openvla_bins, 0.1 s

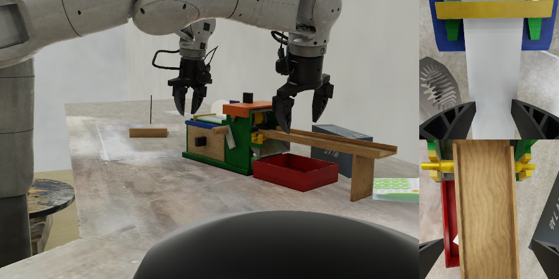R 208 -40 992, 2 88 47, 79 -30 53, 89. L -65 -83 1333, -9 95 31, -77 13 -62, 44. Camera 294, 0 -98 -19

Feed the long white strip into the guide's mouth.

128 128 128 128 128 128 254 131 129 124 128 128 128 110
